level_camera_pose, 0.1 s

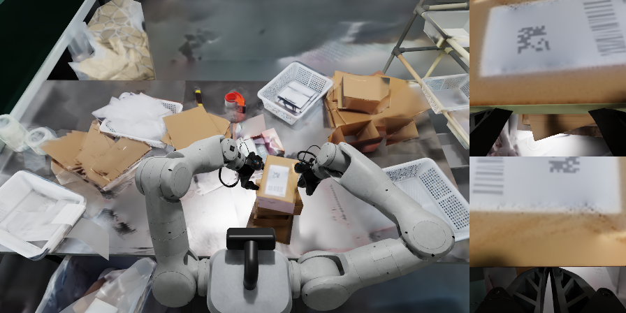R 239 974 523, -30 95 13, 22 -7 97, 4. L 103 988 559, 62 78 -1, -25 19 -95, 82. Camera 1281, -1 83 56, 100 1 0
R560744381470595513522493597004 L526747390562578499475519405082

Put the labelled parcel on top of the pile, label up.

R558744380469594512520494598004 L529746388565576498474520406082
